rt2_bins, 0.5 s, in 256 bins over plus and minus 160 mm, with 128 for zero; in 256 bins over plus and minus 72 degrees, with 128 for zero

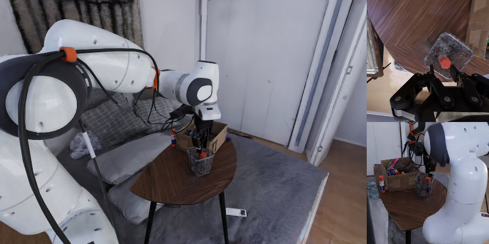R 474 -47 147, -1 3 -100, 100 3 -1, 42. Camera -76 -338 581, 73 51 -45, 56 -83 -1

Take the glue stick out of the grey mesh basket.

0 130 127 127 127 128 126 140
